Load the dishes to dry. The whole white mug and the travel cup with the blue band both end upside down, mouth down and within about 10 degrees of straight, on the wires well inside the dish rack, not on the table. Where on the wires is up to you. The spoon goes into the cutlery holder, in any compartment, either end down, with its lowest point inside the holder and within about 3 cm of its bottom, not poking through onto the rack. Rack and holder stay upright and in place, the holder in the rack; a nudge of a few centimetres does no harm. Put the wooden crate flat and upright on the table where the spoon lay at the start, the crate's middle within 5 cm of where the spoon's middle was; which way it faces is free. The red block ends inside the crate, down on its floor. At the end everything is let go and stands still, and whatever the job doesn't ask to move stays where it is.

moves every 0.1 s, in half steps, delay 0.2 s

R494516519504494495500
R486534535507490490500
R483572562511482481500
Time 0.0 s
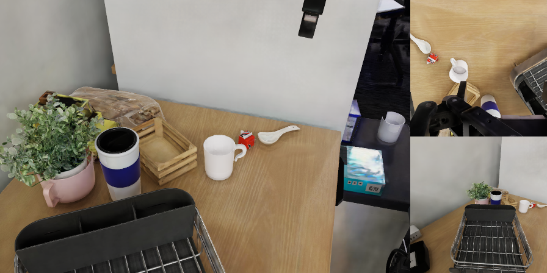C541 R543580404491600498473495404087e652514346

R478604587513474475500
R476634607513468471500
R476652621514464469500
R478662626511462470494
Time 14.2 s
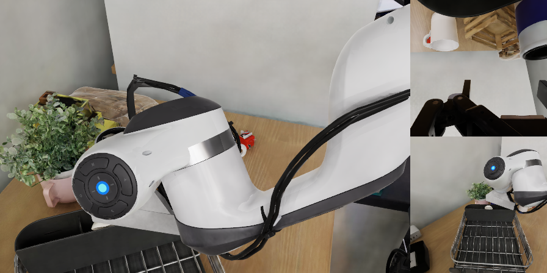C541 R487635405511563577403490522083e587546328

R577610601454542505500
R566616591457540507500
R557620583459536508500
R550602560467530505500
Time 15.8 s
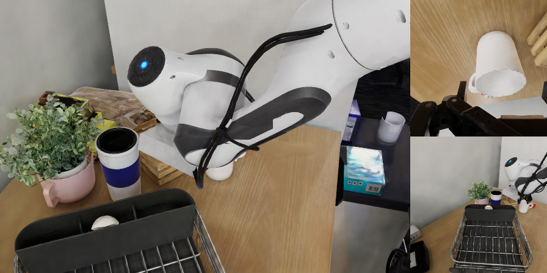C541 R508662430530585544418499557088e582551349

hold
hold
hold
hold
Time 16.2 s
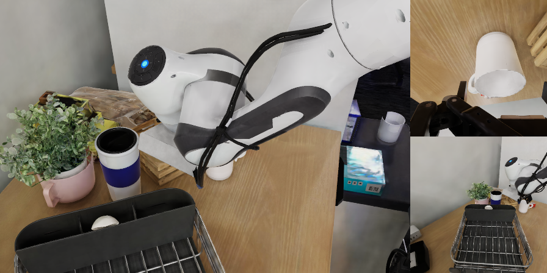C541 R508662430530585543418499557088e582551349

hold
R505518509500498500500
R510534518500494500500
R514550526
R523558528
R523554526
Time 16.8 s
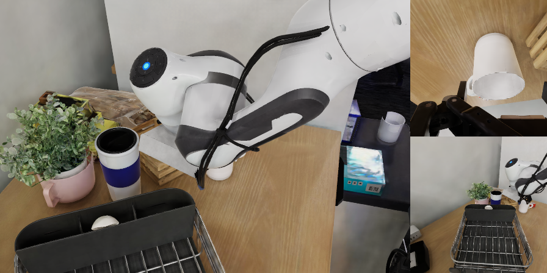C541 R508665432528585544417499555088e581553350

R521548521
R518536515
R515528511
R513524506
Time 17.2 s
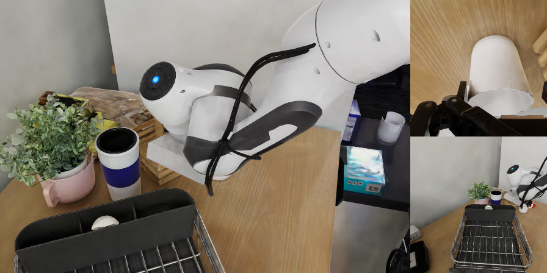C541 R510673436528585545417499555088e579556352

R515528507
R519524502498502499500
R521520496
R521520496
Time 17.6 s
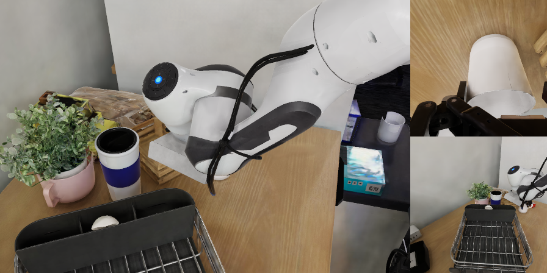C541 R510673438528585545417498555088e579557353

R519520493
R517516492499500497460
R512508492499500497460
R510502493500500500460
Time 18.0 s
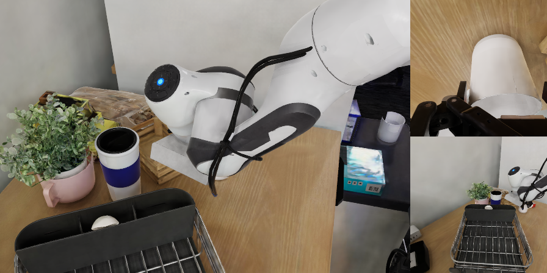C541 R512676438529585544417499556079e579558353

R509498495500502500460
R515476491499500497460
R523456488500500496460
R522448481487500499490
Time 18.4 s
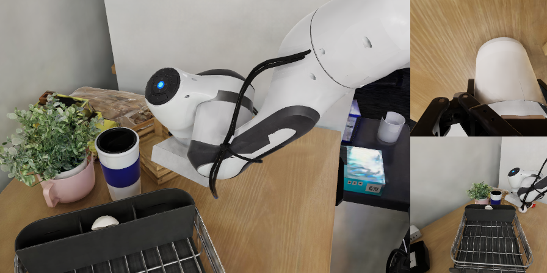C541 R512676438529585544417500555071e579557353

R522442475476502500490
R526440468457502503490
R527442464444502503490
R534452458429502507490
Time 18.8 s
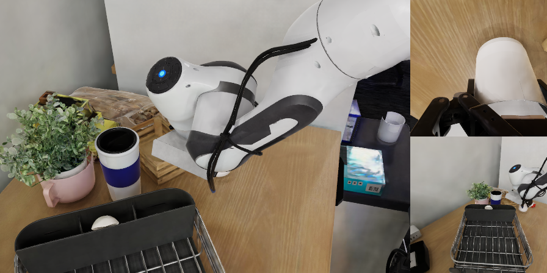C541 R513672435529589537417504555071e581554355

R538458456419502510490
R537472453414500512490
R534484449411498513490
R535496441411498517490
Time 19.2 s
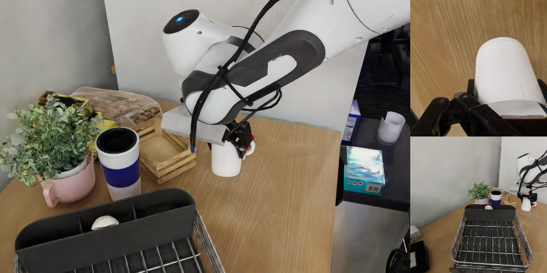C541 R518667429524597500417521551071e588549365

R536504435410498519490
R538514430411500523490
R542520427412500526490
R540526430417500528490
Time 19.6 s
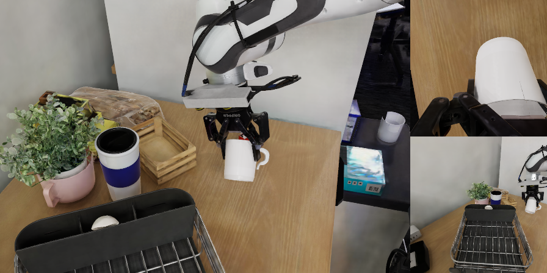C541 R526667418513586450413534536071e594551381

R537526433421500530490
R526526446433502527490
R518524460444502523490
R507532479467500514490
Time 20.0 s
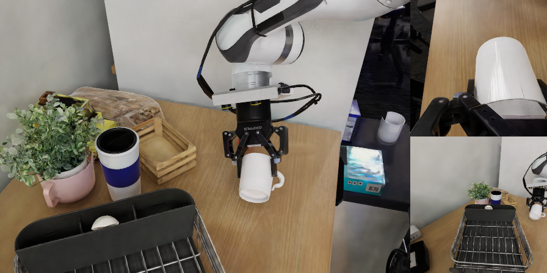C541 R533672409500562422408531525071e598558392

R500538491484498506490
R495534496494496499490
R492526494
R496510494
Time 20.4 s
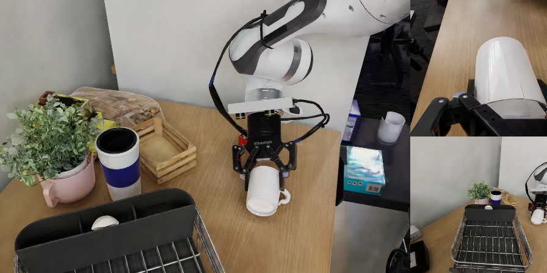C541 R535678408497555416407529523071e599563397

R501498492498498495490
R503494493
R503494493
R503494493498498495517
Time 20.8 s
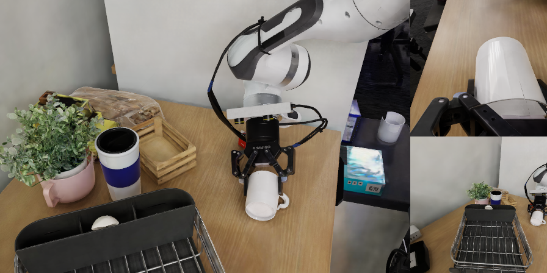C541 R535680407497554416407529522071e599565397

R503494493498498495517
R503494493498498495517
R503494493498498495514
R502492514499498493500
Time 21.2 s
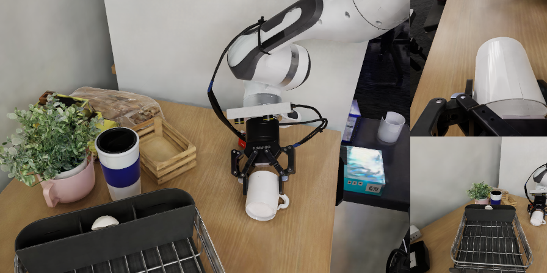C541 R535679407497554416407530522087e599565397

R503492537501498494500
R512482541518496495500
R524478535536494499500
R529472518557492495500
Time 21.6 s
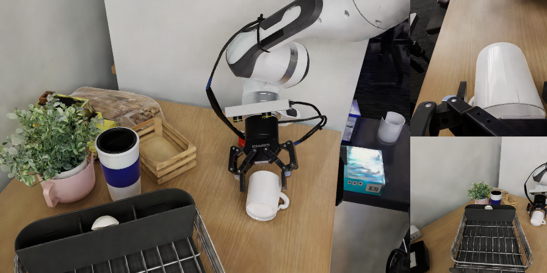C541 R534677410498555417408530523088e598562395

R531460499573490493500
R531454479584488494500
R533454465588486494500
R534466458590486495500
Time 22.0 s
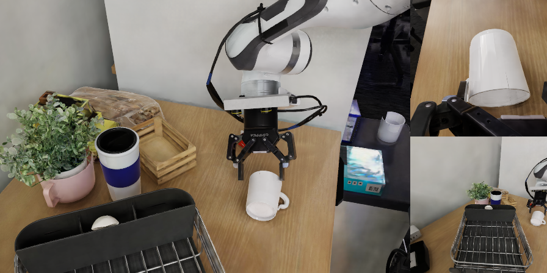C541 R533675413500576435407524528088e599552387

R536476459589484496500
R532488462588484496500
R528494467585484497500
R520500470580484497500
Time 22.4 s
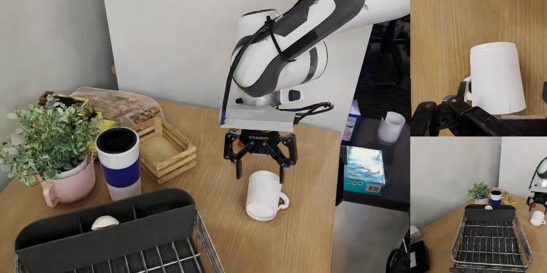C541 R533671408506597476406513531088e602535367

R511504472576486497500
R504510477571486497500
R499514482568486495500
R498510490562486493500
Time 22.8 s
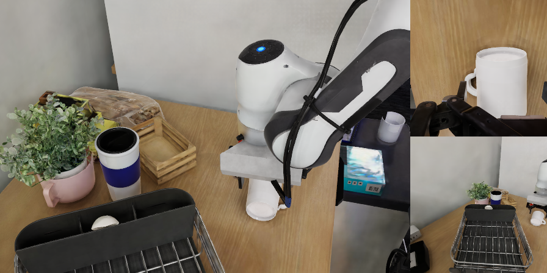C541 R534673404510598517404505529088e603530352

R495508498560488490500
R493508497550488492500
R496506494543488493500
R497504501528490495500
